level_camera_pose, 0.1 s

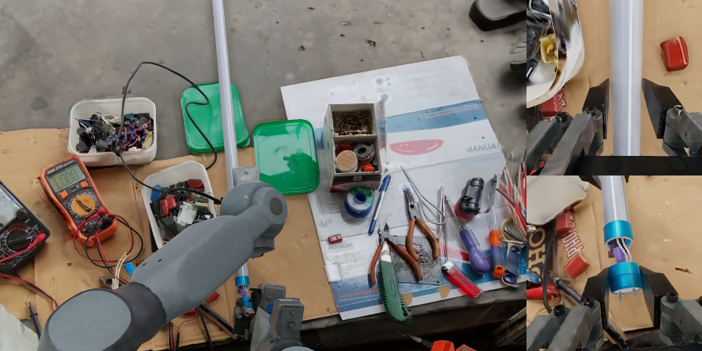R -32 1266 407, -27 74 62, 95 30 5, 27. L -45 1271 518, -10 97 22, 99 8 9, 29. Camera 1304, 0 89 46, 100 0 0
R492816352473574562595530505027 L489818380490597522599508509029

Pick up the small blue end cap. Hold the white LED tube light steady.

R491816354477574563595531499000 L489818379490597522599508509000
